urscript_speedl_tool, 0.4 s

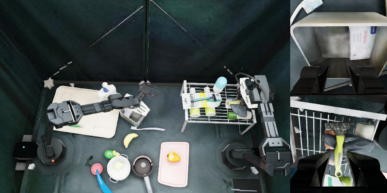R 469 1086 504, 0 100 0, 10 0 -100, 31. L -12 1263 546, 21 94 27, -80 0 60, 35. Camera 1304, 1 90 44, 100 -1 0

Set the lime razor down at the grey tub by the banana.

speedl(in_tool([0.000, 0.000, 0.000, 0.00, 0.00, 0.00]), a=5) # right
rq_move(176) # right
speedl(in_tool([-0.048, -0.001, 0.011, -0.05, 0.00, -0.13]), a=5) # left
rq_move(88) # left
